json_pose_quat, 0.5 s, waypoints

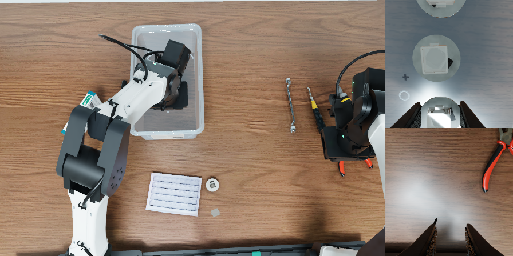R 245 -290 142, -2 1 -100, 4 -100 -1, 25. L 428 96 26, 22 1 -98, 2 -100 -1, 32. Camera 24 4 926, 34 3 -94, 0 -100 -3
{"right": {"position": [0.245, -0.290, 0.142], "rotation": [0.004, -1.000, -0.018, 0.008], "gripper": 0.025}, "left": {"position": [0.428, 0.096, 0.026], "rotation": [0.005, -0.994, -0.011, -0.110], "gripper": 0.032}}

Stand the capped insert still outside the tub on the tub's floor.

{"right": {"position": [0.246, -0.290, 0.142], "rotation": [0.004, -1.000, -0.017, 0.008]}, "left": {"position": [0.432, 0.096, 0.035], "rotation": [0.005, -0.994, -0.012, -0.110], "gripper": 0.049}}
